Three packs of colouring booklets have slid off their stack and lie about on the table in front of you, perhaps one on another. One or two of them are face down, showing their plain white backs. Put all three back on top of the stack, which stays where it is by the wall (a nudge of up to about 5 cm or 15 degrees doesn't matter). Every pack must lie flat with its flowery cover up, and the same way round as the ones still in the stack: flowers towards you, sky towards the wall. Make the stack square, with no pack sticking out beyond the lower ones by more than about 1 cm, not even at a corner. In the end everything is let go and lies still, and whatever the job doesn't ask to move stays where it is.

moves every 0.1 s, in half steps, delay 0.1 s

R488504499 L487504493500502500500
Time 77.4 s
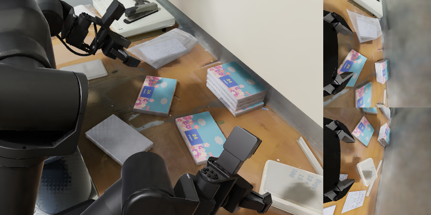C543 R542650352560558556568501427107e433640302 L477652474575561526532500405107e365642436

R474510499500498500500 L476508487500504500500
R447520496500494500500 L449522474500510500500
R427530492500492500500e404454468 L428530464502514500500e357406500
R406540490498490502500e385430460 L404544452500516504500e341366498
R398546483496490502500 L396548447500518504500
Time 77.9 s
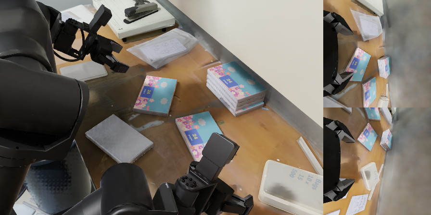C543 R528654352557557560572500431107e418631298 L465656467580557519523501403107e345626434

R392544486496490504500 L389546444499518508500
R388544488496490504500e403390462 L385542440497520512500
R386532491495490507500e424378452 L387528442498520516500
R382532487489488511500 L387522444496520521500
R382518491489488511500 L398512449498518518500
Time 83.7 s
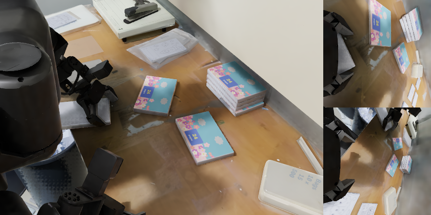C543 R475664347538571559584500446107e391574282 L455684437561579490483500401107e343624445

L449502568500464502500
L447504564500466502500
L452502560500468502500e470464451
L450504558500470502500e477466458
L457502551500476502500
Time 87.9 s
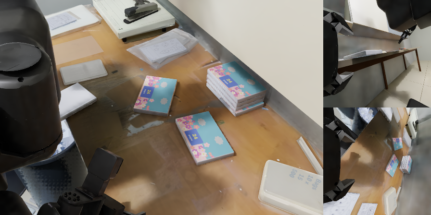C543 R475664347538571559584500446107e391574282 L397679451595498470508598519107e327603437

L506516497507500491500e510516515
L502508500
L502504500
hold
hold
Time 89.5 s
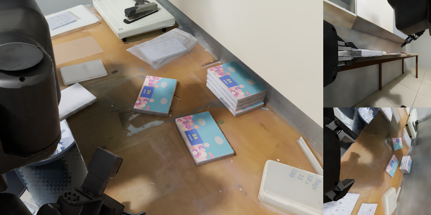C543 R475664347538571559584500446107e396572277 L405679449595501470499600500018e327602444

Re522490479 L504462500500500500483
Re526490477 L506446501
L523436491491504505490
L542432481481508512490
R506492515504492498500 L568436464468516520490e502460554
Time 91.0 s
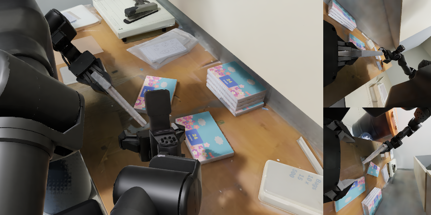C543 R489643387477547585596500526107e463603265 L459647426565524428426541447018e359595493

R511480545508476503500 L557476486483510526490e508566481
R518486554506478499500 L569460484481512524490
R508490568506476501500 L579470483476518541490
R502496556506484499500 L575460488481514528490
R498500536 L556468494490510517490
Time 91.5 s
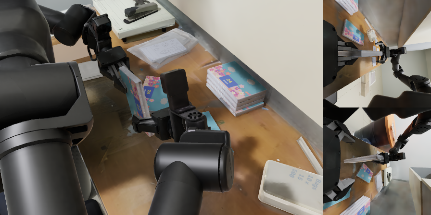C543 R490639401458540581589500546107e480610275 L476642422547527416412504452018e366610490

R497506512 L526486497497506508490
R502504504 L510492499
R504504500
R504504498
R504504498
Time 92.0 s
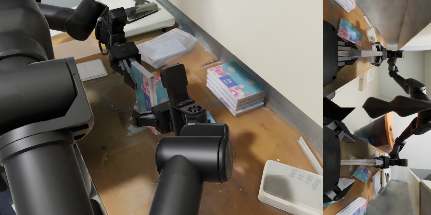C543 R489640403457540581588500547107e481614278 L479640422544528415411500454018e372615490

R504504498
R502504498
hold
hold
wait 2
R495506509500500500460
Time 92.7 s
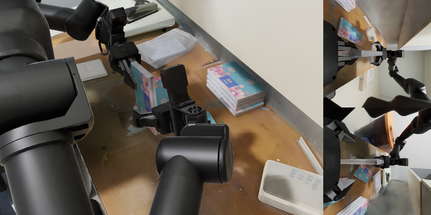C543 R489640403458540581589500546107e481614278 L479640422544528415411500454018e372615490

R490510519500500500460
R490508521500500500460
R492506517502500498460
R497502510502500498460
R498500504500500500460
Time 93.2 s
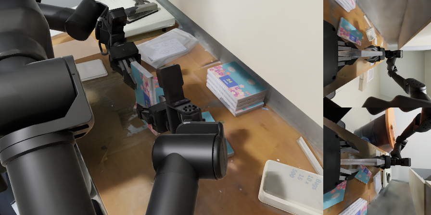C543 R487643407458541581589500546039e481617281 L479640422544528415411500454018e372615490

R502498502500500500461
R500498502500500500474
R498496500502500500483
R498498500502500500483
R496498500500500500483
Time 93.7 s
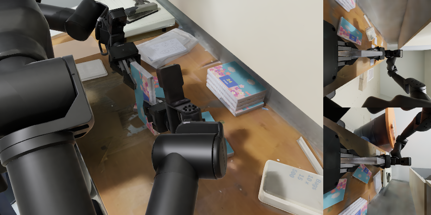C543 R488643407459541582589500545018e481617281 L479640422543528414411500455018e372615490

hold
hold
hold
L498498504500498500540
L497498506500498500540
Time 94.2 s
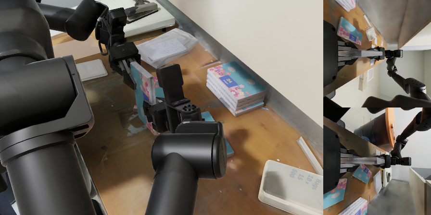C543 R488642407459541581589499545018e481617281 L479640422544528415411500454024e371613491

L485494524500500502540
R504502500 L474492539500502502540
R506502501500502502490 L463500566500498502540
R506502503500504502490 L453510586500494502538
R515504512499518512490 L445536601500488504523
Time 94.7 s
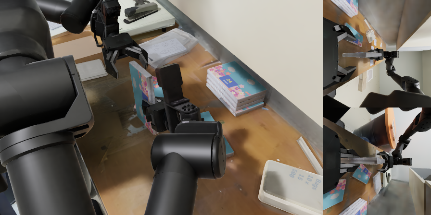C543 R487642407459540582589500545018e480619282 L473637435547526415412501452096e366603494

R525506521496530521490 L439552605500484504510
R532506531496542533490 L439562599499484506500e476450503
R541506540498554540490 L442564591499486506500e464502480
R545510543501558546490 L459546567498486504500
R545510545503560548490 L473532543500490504500
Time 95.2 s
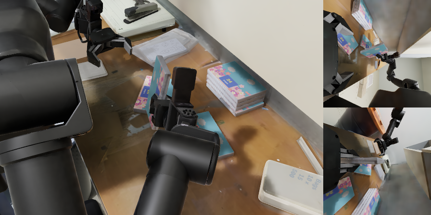C543 R496645416483533593595531506018e470629289 L461648459558526423420500440107e360591495

R549512545508560549490 L484516518
R547510543511560549490 L492510505
R549514543515560549490 L496504498
R547514545519558548490 L496504498
R547514545526558549490 L496504498
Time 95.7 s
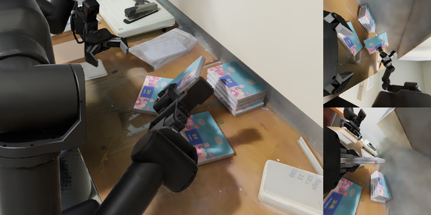C543 R509648427524524594564569466018e448643308 L460650462559526424421500439107e358592494

R545514545529558547490 L496504496
R543518545533556547490e434504580 L498504498
R542518548535556544490e489504546
R540522552536552538490
R535516561542548534490
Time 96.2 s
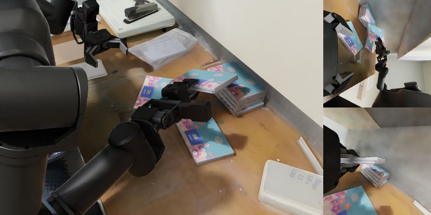C543 R524651438567513573507597477018e438646330 L459650461559526423421499439107e358592494

R541518558535540526490e585510561
R548516555528532519490e608504564
R554514550517518508490
R555514544508508499490
R549516529
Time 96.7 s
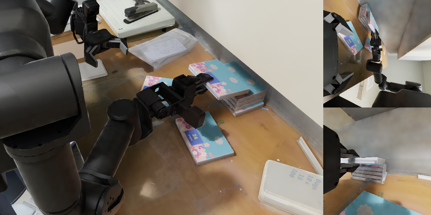C543 R536657448580510560490599496018e453647341 L459650461559526423421500439107e358592494

R539514522
R524510513e543492509
R513506509e538492502
R505502506
hold
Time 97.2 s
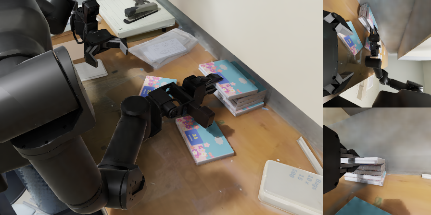C543 R541660451580509560491600496018e462645345 L459650461559526423421499439107e358592494

hold
hold
R502502500500500500539
R502500500500500500539
R502500500500500500532
R500500500500500500513
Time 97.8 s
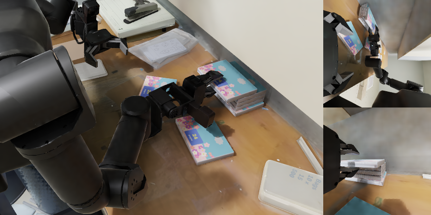C543 R541660452580509560491600496054e463645345 L459650461559526423421499439107e358592494

hold
hold
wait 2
R489500495498502502500
R479500490496506504500
R462496482493512511500
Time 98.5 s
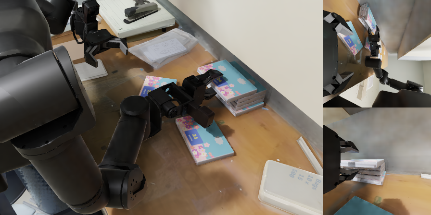C543 R540660450581511557490599495055e463645346 L459650461559526423421499439107e358592494

R449494479492516515500e495500507
R464480486492520515500e519492524
R485466496489518513500
R517464510493512509500
R534476520496506502500e567470539
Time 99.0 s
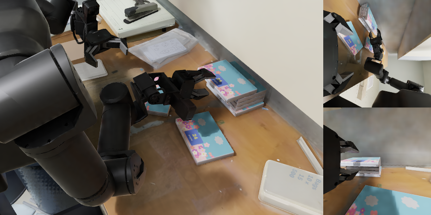C543 R536656446587528541474596489055e467642351 L459650461559526423421499439107e358592494

R545484521
R545488523
R540496520
R538494520
R528494515
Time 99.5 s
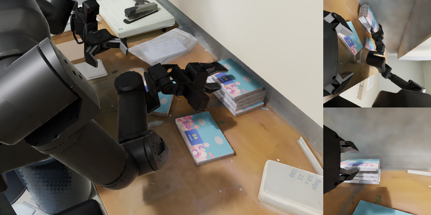C543 R546655451587528541475596488055e477638356 L459650461559526423421499439107e358592494

R519492510
R500496502496498498500
R487496495492496497500
R471494489471482491500
R462492486452468483500
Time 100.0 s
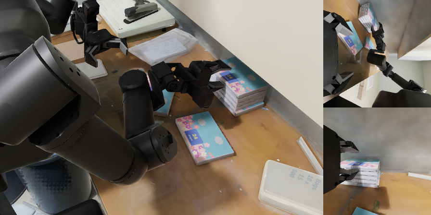C543 R544655451585531542477595477055e484634354 L459650461559526423421499439107e358592494

R464486486437458475500
R462486488427452474500
R475482491445464478500
R485484494464476484500
R488494499483488494500
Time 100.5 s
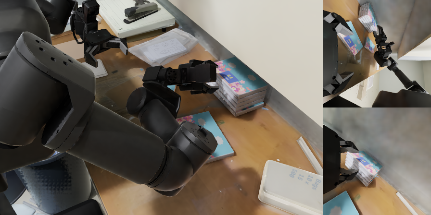C543 R536653447576541550508571430055e502624343 L459650461559526423421499439107e358592494

R498492500e501500492
hold
hold
hold
hold
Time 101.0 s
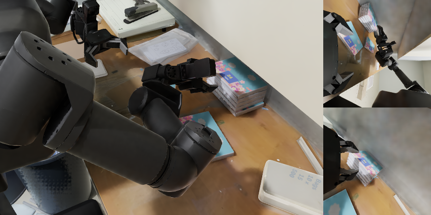C543 R536652447576541551510570429055e504622338 L459650461559526423421499439107e358592494

R494500483496490496540 L516506498502492502500
R488500467493480493540 L532514494505482506500
R481500434488464485539 L563528489511464513500
R470498411486450479521 L587540490514450519500
R467500383483440474510 L599542487515444525500
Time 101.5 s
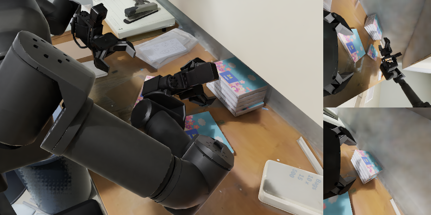C543 R532652436565537566535563430104e507616322 L472657462574538444440499420107e360595494

R462496375483434470500 L602542493515440528500e522586479
R481498420490462481500e481444387 L571512486510464515500
R481498420492464481500e465448399 L570506492506466515500
R476496450496470486500 L553514504504470518500
R488506413492466479500 L570510496504464520500
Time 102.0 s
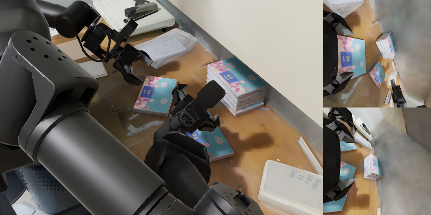C543 R524651412537533587575544452106e503597288 L491668463577562485482499402107e371614488

R478496450498470484500 L553512506506470517500
R488506415494468481500 L564506495500472518500
R462494398499442470500 L568526517502456532500
R473504362498438462500 L567516503499464524500
R471506364502438462500 L551504502498476514500e591544450
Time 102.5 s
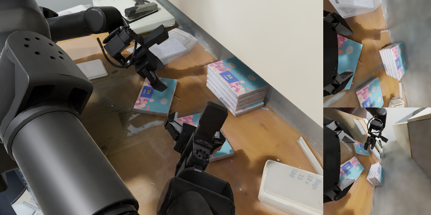C543 R515649391504528596596524489106e494586274 L504673465564577507511500401107e389632479

R474506376504444467500 L523504506499488508500
R477508388505452471500 L510498501
R485506421504466479500
R492506447503478488500
R495502474501488494500
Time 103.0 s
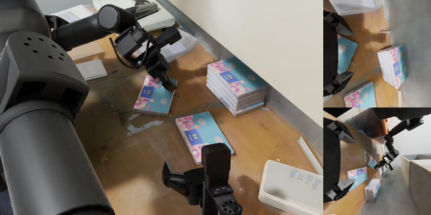C543 R509649367472525593596501529106e488581269 L507674466560579510516500401107e398636474

R499506490 Le497494508
Le497494508
hold
hold
hold
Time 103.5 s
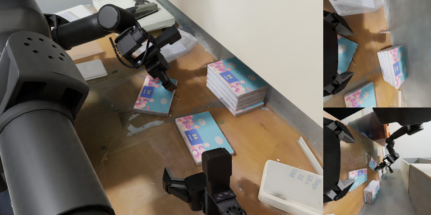C543 R509650366471526592595500530106e488581269 L507674466560579510516500401107e399635475

hold
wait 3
L510504501
L518510502
L527522503
L530534503
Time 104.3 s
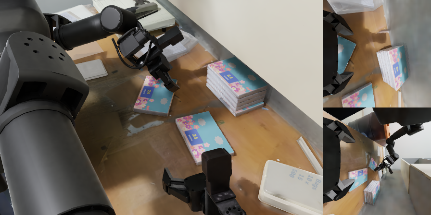C543 R509650366471526592595500530106e488581269 L510676467560579510517500401107e400635475

L516538500
L500538498
L473528493
L453520489500502502500
L438510483500504500500
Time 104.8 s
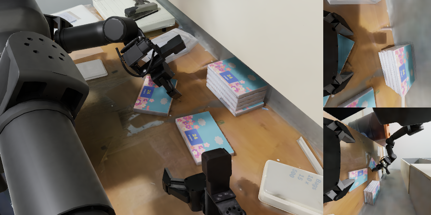C543 R509650366471526592595500530106e488581269 L508683466561579510516500401107e396635475

L425506480498506500500
L417506477498506502500
L415504479500506502500
L415504477500506502500
L413504477500506502500e417472499
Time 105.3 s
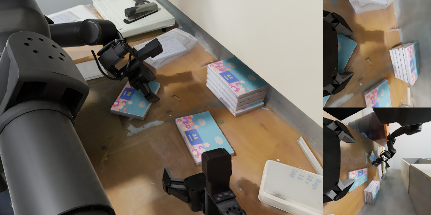C543 R509650366471526592595500530106e488581269 L489683461561579507511500401107e378630478

L415504477498506500500e417466499
L415504477498506500500
L413504477500506502500
L413504477500506502500
L413504477500506502500
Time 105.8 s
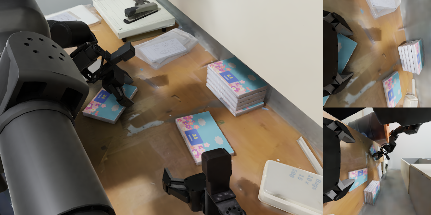C543 R509650366471526592595500530106e488581269 L469683456562578504507500400107e360618480

L411506476500506504500
L413506476498506504500
L417506475498506504500e452430501
L421504479500506502500e457436497
L423506478498506502500
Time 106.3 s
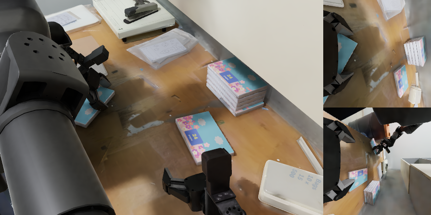C543 R509650366471526592595500530106e488581269 L450683452563578502502501400107e348601482

L436506481498506504500
L448504486
L471490491
L485478494
L485462496505512493500
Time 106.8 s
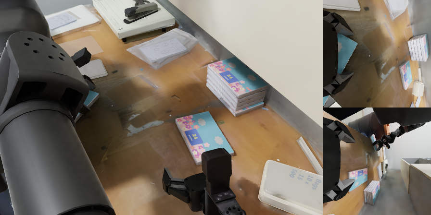C543 R509650366471526592595500530106e488581269 L440680449563578499497501400107e340587479

L479454496511520487500
L451458493522534477500
L431464494529546471500
L402476491535552468500
L397478493538552464500
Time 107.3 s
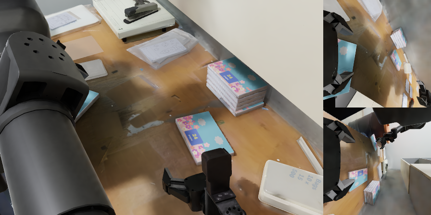C543 R509650366471526592595500530106e488581269 L431668447579560490468527409107e334575474

L395480496540550459500
L399476499541548455500
L409486498543546455500
L422494501543542453500
L448522504544538459500e487552477
